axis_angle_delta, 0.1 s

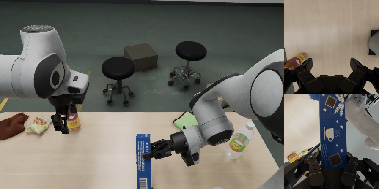R 287 -21 173, -26 94 -23, -75 -4 66, 49. L 324 242 302, -2 -2 -100, -100 1 2, 85. Camera -98 5 839, 73 -1 -69, 2 -100 3

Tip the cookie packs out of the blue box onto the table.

right position: 4.1 0.1 -0.9; rotation: -0.02 1.00 -0.01 6.5
left position: 0.0 0.0 0.0
